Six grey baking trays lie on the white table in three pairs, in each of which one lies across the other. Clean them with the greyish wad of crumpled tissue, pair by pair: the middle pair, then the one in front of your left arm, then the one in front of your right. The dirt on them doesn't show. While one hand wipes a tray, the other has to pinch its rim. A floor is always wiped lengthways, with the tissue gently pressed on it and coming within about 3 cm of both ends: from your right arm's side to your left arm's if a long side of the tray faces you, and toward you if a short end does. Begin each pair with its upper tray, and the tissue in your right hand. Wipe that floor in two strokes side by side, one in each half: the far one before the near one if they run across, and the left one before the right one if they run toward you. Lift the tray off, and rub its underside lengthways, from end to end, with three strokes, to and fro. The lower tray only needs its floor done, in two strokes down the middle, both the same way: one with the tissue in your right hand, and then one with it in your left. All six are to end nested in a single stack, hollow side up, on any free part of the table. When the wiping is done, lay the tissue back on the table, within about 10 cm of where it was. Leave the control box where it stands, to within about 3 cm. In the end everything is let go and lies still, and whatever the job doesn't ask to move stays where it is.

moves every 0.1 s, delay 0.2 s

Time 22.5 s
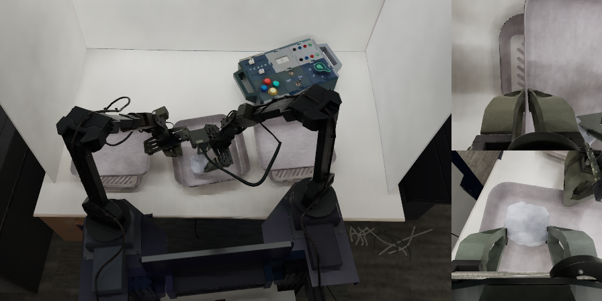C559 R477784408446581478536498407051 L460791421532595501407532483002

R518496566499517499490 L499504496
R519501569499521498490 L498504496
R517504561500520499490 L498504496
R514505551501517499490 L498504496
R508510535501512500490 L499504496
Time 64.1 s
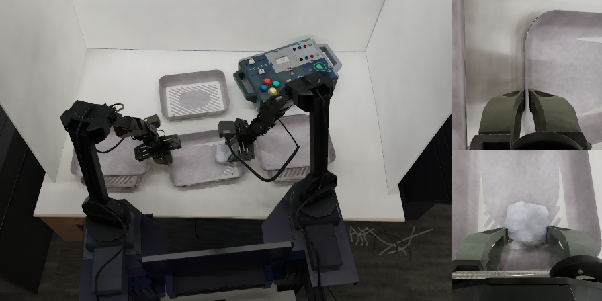C559 R497801428443582491513498401050 L450800418528596499405527484004

R498502496
R483499493499498498490
R468498490499497499490
R470497489500495499490
R467498491501496500490
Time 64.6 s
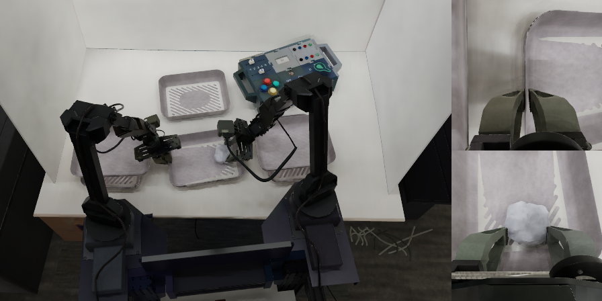C559 R495801427443582491510496401050 L450800418527596499405527484004

R463498495
R457498494
R455498493501498501490
R454498494
R456499493
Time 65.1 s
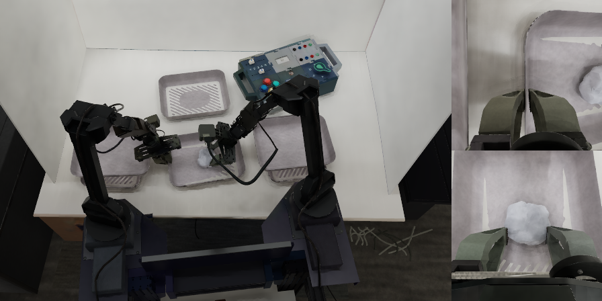C559 R480801423444582489514496401050 L450800418527596499405527484004

R455498493501497501490
R454498493501497501490
R465498494501497501490
R474498495502497501490
R480498497502497501490
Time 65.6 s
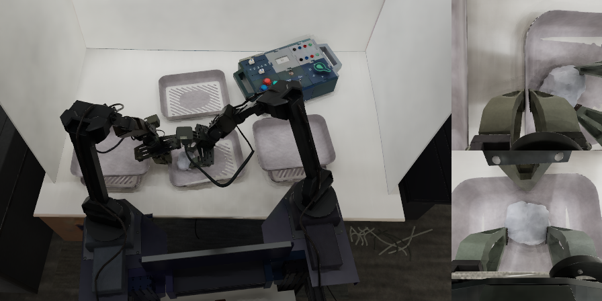C559 R463801420444582487515495401050 L450800418527596499405527484004

R485496498
R489495498
R494486499
R497477499
R508468502
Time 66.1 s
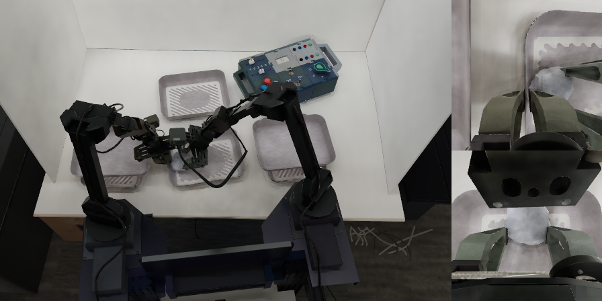C559 R459802420444582487517495402050 L449800418527596499405527484004

R518464504
R514473507
R507486507
R500492504
R497493502
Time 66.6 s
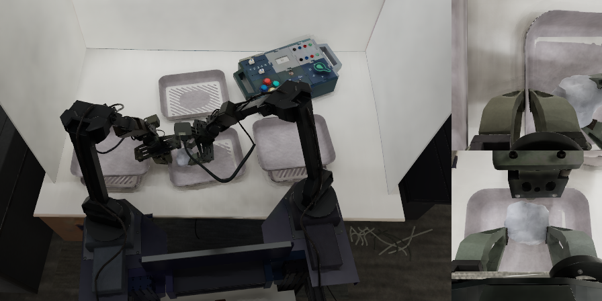C559 R465794420445582486518496402050 L450800418528596499405527483004

R500500500500500500490
hold
hold
R499498500
R499498500
R499498501
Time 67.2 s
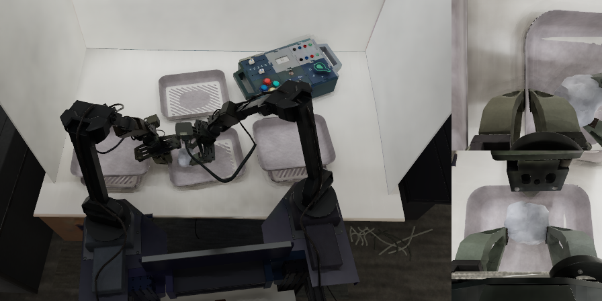C559 R465794420445582486518495402050 L450800418528596499405527483004

R498498501
R499498501
R499498501
hold
R499498501
R498498501
R499498501
R499498501
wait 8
R506500502
R513500503
R528500507
R540501510
R538506509500502499490
R530512505
R517517500
R510521500
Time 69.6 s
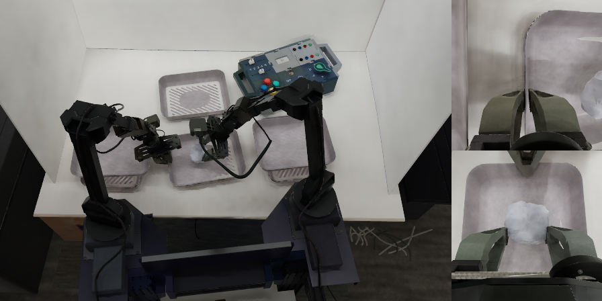C559 R477794424444582487518497402050 L450800418528596499405527483004

R507523498
R506522496
R506516497498501498519
R506512497499501498519
R505509497499500499514
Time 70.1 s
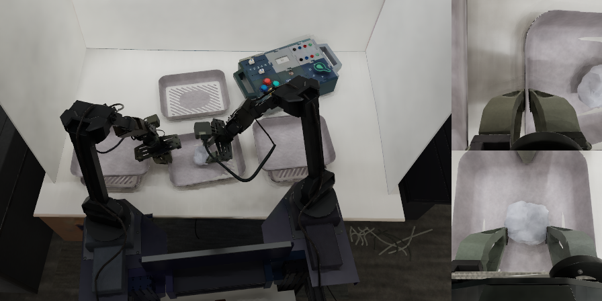C559 R479799424444582488518498402052 L450800418528596499405527483004

R506509496
R506509495
R505508496
R504506497
R503504498
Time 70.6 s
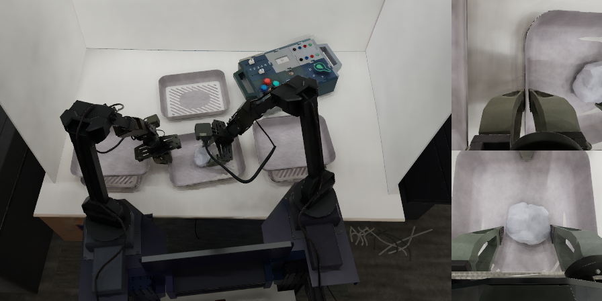C559 R479800424444582488518498402068 L450800418528596499405527483004

R501502499
R506498500
R512495502
R517488504
R517480506
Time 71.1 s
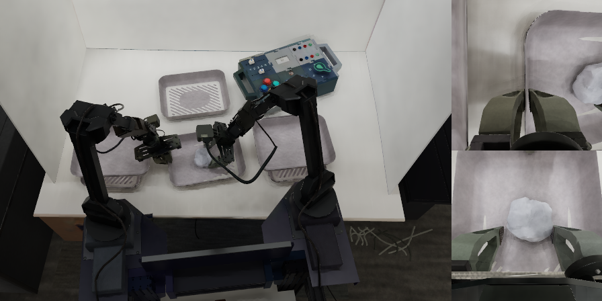C559 R481802423445582486518496402068 L450800418528596499405527483004

R515468504
R512458504501501500500
R507465497499500495462
R504475492499499491462
R500487484500498486475
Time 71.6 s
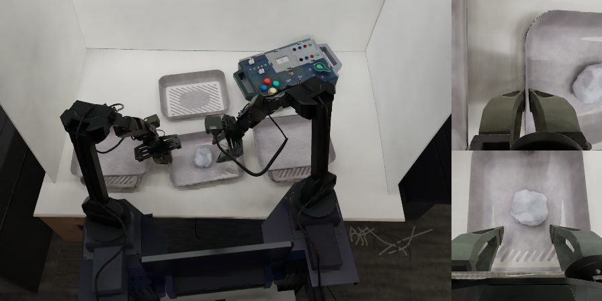C559 R488792424446583486516494401062 L450800418528596499405527483004

R496492481502498483494
R495496479506498481500 L500500500501501500515
R494497479509497481500 L500500500500500500515
R493496481513497483500 L497493499500500500511
R493496480516497485500 L496485499
